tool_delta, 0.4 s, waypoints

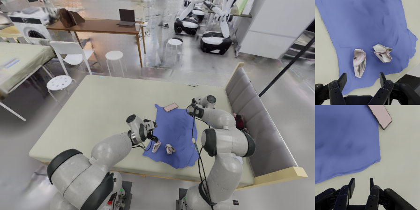R 416 978 727, 2 93 37, 19 -37 91, 35. L -3 982 428, 40 91 1, 79 -35 -51, 74. Camera 1655, 3 77 63, 100 -3 0

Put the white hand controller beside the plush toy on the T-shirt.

R500500500500500500499 L503503500499501500501
